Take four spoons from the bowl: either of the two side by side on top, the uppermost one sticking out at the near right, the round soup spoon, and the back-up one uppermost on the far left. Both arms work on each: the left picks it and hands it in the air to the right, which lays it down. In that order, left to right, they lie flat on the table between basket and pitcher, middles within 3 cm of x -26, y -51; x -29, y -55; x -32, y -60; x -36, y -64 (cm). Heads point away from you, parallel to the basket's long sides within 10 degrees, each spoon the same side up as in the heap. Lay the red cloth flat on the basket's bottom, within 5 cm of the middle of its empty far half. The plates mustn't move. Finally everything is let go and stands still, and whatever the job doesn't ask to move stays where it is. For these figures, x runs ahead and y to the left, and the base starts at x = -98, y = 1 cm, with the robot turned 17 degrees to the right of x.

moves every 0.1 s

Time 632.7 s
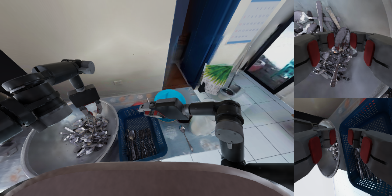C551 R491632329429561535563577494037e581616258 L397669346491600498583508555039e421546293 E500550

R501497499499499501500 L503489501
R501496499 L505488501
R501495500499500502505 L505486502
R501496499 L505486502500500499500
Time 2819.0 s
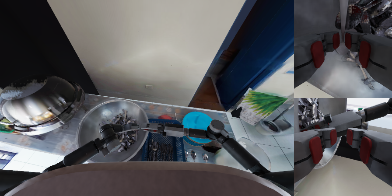C550 R492666321404519520479403491028e609622249 L476716340530588537406533497021e410622252 E500550

hold
R500500500500500500506
hold
hold
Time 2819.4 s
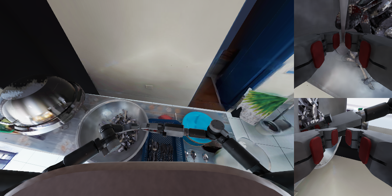C550 R492666321404519520479403491029e609622249 L476716340530588537406533497021e410622252 E500550

hold
hold
hold
hold
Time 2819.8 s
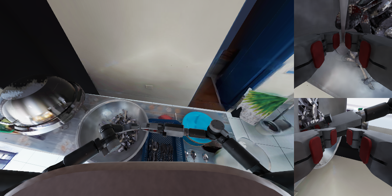C550 R492666321404519520479403491032e609622249 L476716340530588537406533497021e410622252 E500550

hold
hold
hold
R500500500500500500505
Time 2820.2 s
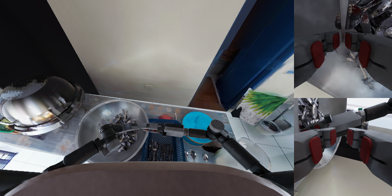C550 R492666321404519520479403491031e609622249 L476716340530588537406533497021e410622252 E500550

hold
hold
R500500500500500500506
hold
